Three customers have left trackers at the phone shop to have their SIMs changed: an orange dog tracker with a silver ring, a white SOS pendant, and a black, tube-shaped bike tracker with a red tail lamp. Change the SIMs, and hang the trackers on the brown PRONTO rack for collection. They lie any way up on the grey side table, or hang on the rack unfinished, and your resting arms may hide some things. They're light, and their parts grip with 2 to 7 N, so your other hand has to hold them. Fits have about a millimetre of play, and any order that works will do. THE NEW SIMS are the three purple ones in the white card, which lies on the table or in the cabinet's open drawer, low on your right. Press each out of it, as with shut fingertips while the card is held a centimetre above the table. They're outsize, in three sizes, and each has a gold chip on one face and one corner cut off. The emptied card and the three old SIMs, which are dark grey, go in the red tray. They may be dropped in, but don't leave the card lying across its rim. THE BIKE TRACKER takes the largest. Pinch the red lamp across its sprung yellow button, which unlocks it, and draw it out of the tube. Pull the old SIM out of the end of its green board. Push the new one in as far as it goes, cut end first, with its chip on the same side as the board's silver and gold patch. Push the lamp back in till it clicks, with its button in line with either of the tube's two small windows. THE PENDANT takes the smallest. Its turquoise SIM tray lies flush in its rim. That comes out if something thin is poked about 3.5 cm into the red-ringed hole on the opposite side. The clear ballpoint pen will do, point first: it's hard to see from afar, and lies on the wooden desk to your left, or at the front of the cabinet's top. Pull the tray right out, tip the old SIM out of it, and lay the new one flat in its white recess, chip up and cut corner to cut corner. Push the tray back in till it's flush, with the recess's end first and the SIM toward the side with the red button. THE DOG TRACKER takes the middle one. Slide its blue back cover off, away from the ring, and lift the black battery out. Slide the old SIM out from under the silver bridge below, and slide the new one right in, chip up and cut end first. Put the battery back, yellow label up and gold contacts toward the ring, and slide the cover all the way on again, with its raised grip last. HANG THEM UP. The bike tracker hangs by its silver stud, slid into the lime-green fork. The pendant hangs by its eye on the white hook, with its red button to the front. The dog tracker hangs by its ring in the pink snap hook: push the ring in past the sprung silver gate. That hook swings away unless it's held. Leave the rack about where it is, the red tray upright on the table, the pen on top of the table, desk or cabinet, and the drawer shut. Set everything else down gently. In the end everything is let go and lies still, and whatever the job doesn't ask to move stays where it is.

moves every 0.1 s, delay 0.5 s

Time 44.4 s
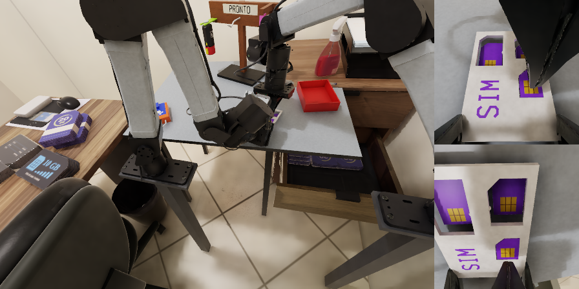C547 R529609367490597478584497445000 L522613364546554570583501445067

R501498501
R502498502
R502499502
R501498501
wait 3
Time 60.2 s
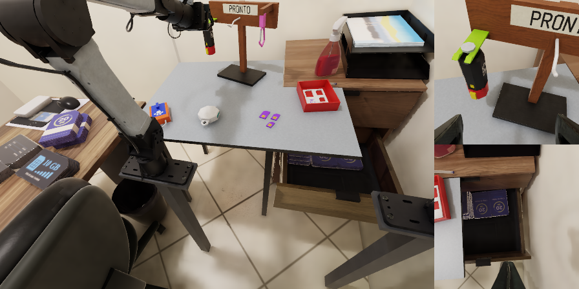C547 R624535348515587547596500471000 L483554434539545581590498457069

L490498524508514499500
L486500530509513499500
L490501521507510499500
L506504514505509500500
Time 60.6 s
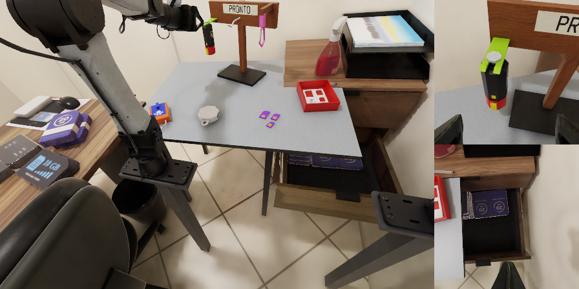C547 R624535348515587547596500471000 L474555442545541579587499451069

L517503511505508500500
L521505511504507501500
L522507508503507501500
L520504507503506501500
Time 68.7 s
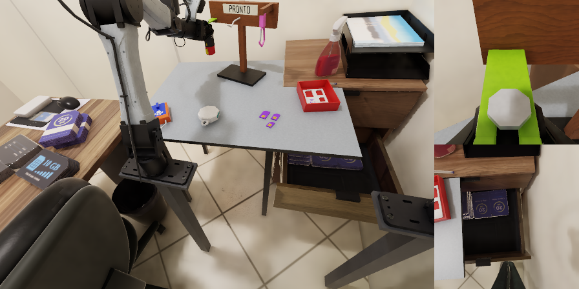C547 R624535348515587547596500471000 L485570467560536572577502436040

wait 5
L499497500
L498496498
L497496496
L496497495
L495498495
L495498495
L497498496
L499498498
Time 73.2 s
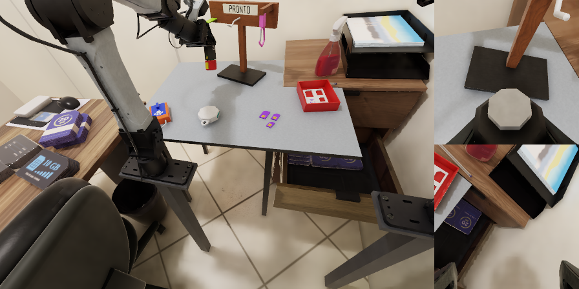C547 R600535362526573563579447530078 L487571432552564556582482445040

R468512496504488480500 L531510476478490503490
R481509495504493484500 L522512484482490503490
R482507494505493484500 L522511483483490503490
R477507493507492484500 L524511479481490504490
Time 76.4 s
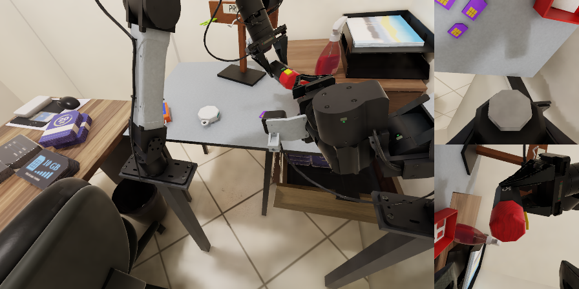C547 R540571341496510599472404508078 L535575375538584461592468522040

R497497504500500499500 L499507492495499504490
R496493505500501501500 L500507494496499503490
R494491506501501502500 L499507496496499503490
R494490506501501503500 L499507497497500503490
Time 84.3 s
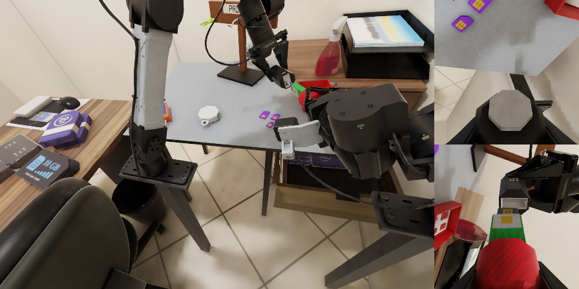C547 R544572338493512599466406509040 L535578373536583457593473524040

R499497500
R499498499
R499498499
R499498499
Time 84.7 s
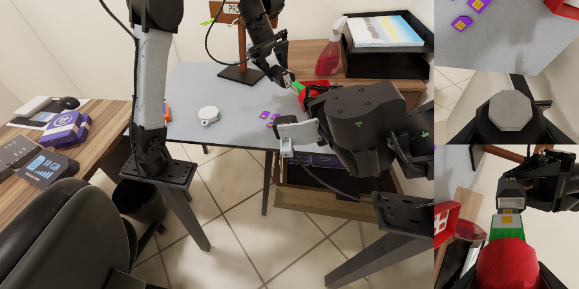C547 R543571338495512599467406509040 L535577373536583457593472524040

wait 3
R485497500496498503500 L488501510505502498490
R470496499492497506500 L477503520509504497490
R458495499489495511500 L466506529513505496490
R465500499490495512500 L469511524511505498490
R468502502487497514500 L469514523512509498490
R468503505483498513500 L467516523513512496490
R471503506484499514500 L469515521512511496490
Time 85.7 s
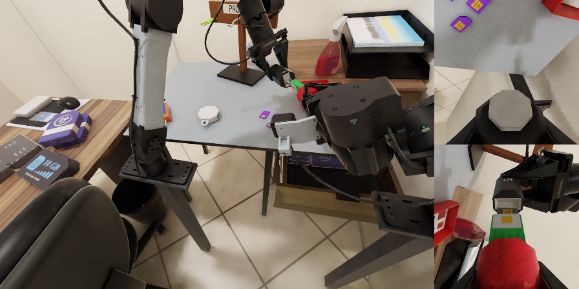C547 R541569338495513599466407511040 L534576374537583459593470523040

R476494506483498519500 L470509518514513495490
R483487508481497519500 L473504513517515494490
R487477510479496520500 L474496508519516493490
R491469510478494520500 L475489504519516493490
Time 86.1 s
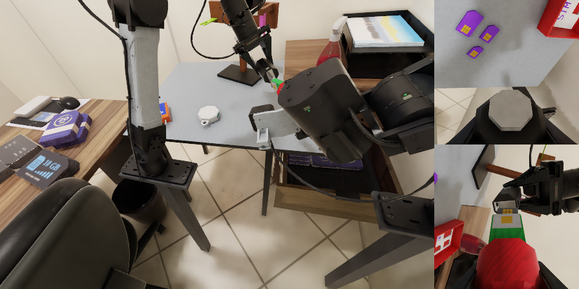C547 R530566338490523597472406520040 L526576383541586469591462515040

R500459511478493519500 L482480494518517491490
R506454512478491518500 L487474488517517490490
R512452511478490518500 L495470475516518490490
R515452510478489518500 L500468466515520491490
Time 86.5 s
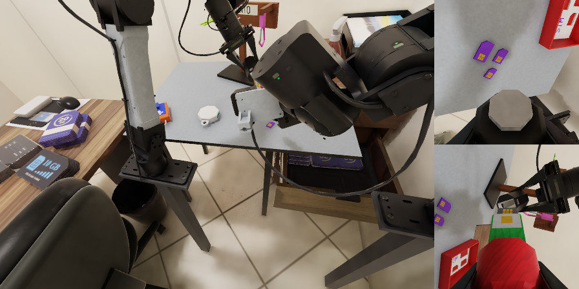C547 R523561339484537591485408535040 L518576389546586478588453499040

R513465508477488516500 L504475471515519491490
R510476507477487515500 L507482477515518491490
R510488503476485515500 L507493487516517491490
R511494501476485516500 L508499490516517492490
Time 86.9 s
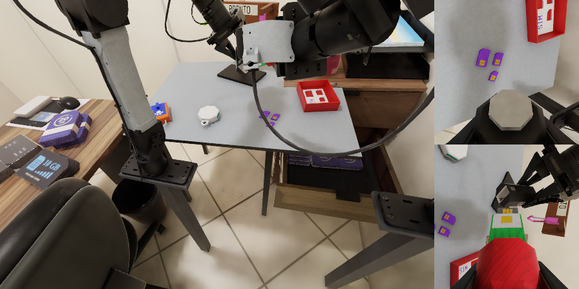C547 R525546345474552582499415553040 L513565388553584490581446475040

R511503497476484517500 L509508493516517492490
R511508494476484518500 L510513496516517492490
R510521490476484517500 L508521503515515493490
R509530488477484516500 L506526510514513494490
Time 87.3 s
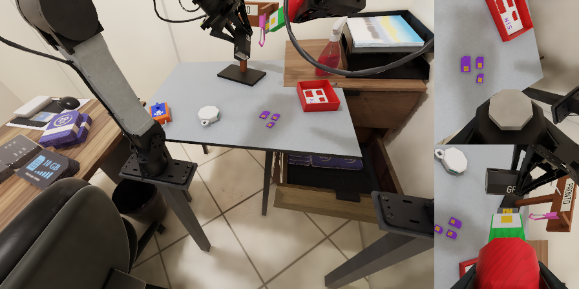C547 R535532350462562569511429570040 L514552381563578499568445451040

R504531487480486513500 L503526509509510496490
R507539485479487513500 L504534511508509497490
R511540486480488515500 L508541514508510497490
R512539487481489515500 L508545512506510499490
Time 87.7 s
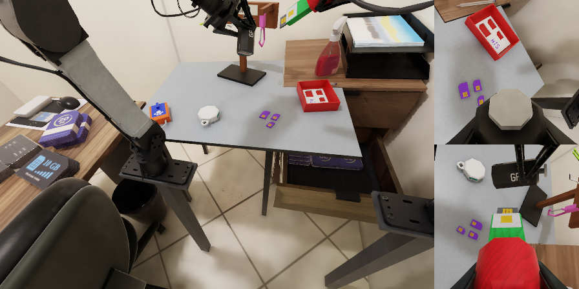C547 R544531353449568552517448584040 L516549382572569506553451431040

R512538486482489516500 L508550513505511499490
R513538486482489518500 L509552515507511498490
R513536487483490518500 L508550514507511497490
R513535488485490519500 L507552512507511497490
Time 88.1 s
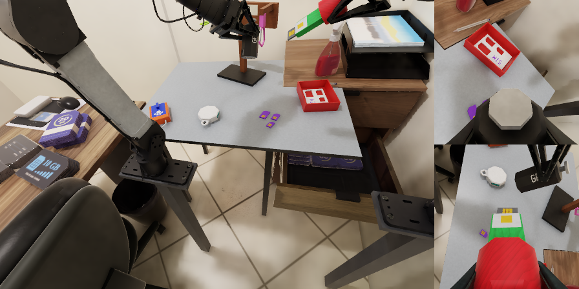C547 R550538352438569537517465592040 L520553386578562510542459419040

R514533488486490520500 L507552512508511497490
R513530490488492519500 L506550510507511498490
R504518494495493515500 L506553510507512497490
R496506494500495511500 L507553512509512496490
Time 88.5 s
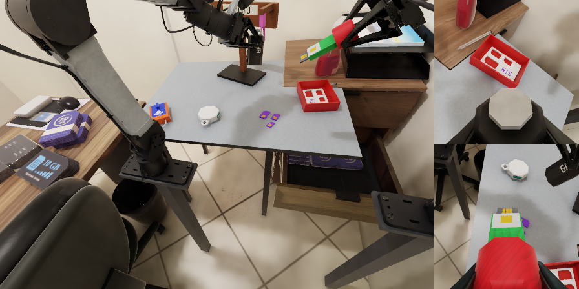C547 R558550350430568522516485598040 L524563392583555510532468411040

R493499493501497509500 L504550508506511497490
R494500493498498508500 L507547509508511497490
R494500493497499508500 L512540514512512494490
R495500493497500508500 L511547513510511495490
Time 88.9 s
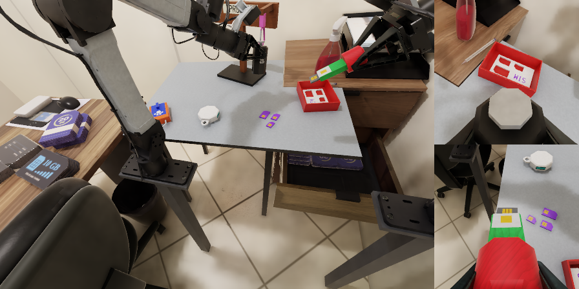C547 R564561348422563507511502599040 L528572398587548510521480404040

R495500493496500508500 L509551511507510496490
R495500493496500508500 L504539505504507498490
R495499495497500507500 L498535499500505500490
R497498498498501505500 L495531495498503501490
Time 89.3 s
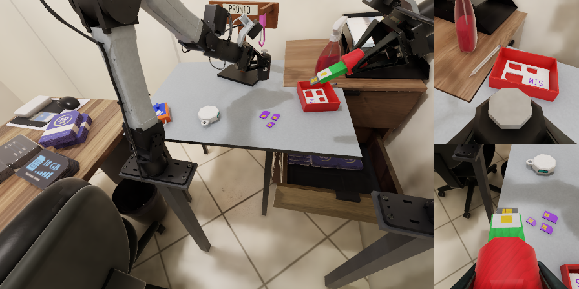C547 R565562348421561506507499600040 L532581405592540507511493401040

R499499499498501504500 L493534493497502502490
L492538492495501503490
L491534491495501503490
L491535490494501503490
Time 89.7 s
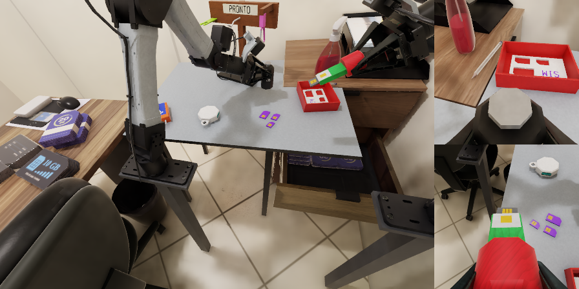C547 R564562347419559504506501600040 L536593408594535503503502400040

L492533491494501503490
L492533491494501503490
L495528491494502503490
L497522492495502502490
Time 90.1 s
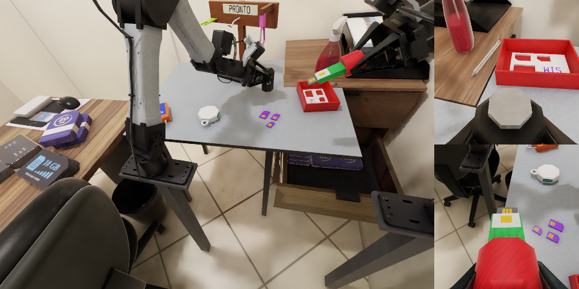C547 R563561346417555504506502600040 L536596408594534503501504400040

L499518492496502502490
L501516493496502502490
L501516493497502502490
L500516495497502502490
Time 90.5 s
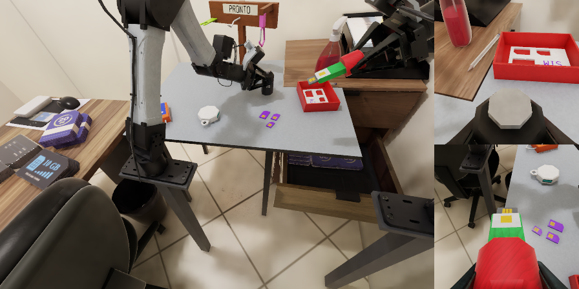C547 R563561346417555504506502600040 L536599408594534502501503400040

L500516495497502502490
L499516495497502501490
L499517495497502501490
L499517494496502502490
L499514495497501501490
L500507497
L500504497
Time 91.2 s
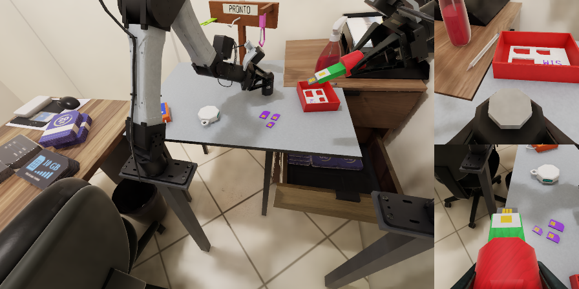C547 R563561346417555504506503600040 L536599408594534502501503400040

L500503497
L500502498
L499502498
L499502498
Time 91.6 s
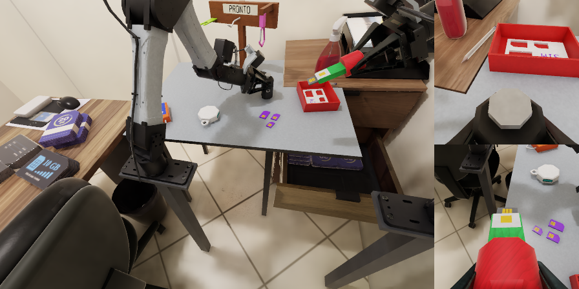C547 R563561346417555504506503600040 L536603407594535500500500400040

L499502498
L499502498
L499502498
L499502498
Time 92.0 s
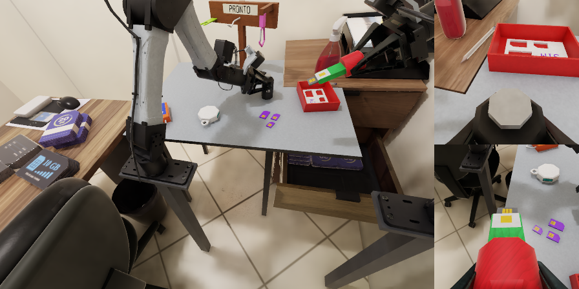C547 R563562346417556504506503600040 L536603407594535500500500400040

L500502499
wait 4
L500500499500500501530
L500500500500500501530
L500500500500500500524
hold
hold
hold
L488489502502500499500
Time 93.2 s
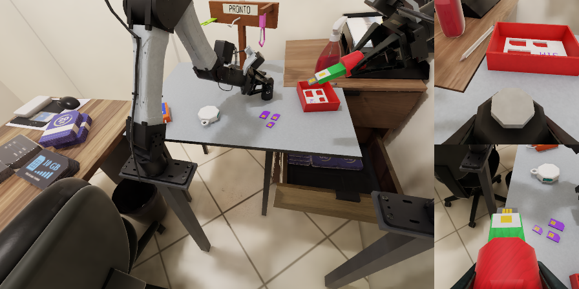C547 R563562346417556504506503600040 L536603407594535499499500400056

L476478504504500499500
L468473503504500498500
L464466509507499496500
L469465497507500496500
L475467482505502496500
L490466471505503495500
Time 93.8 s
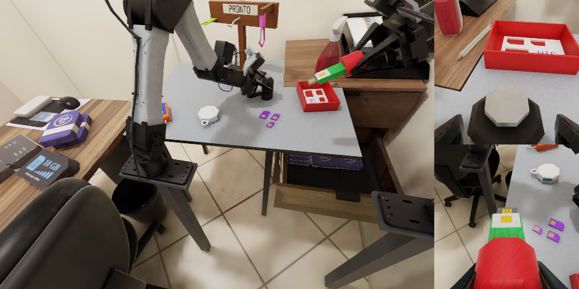C547 R563562346417556504506503600040 L535604405593536498499497400068

L501467469504502495500
L507470467503501495500
L509476472500501497500
L506477474499499497470
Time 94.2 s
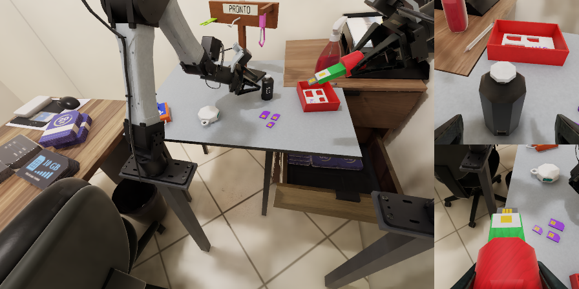C547 R563562346417556504506503600040 L525598404593536499500498400068

L504476473499498497470
L504473468499498496486
L504477478499497497500
L503478478498497497500
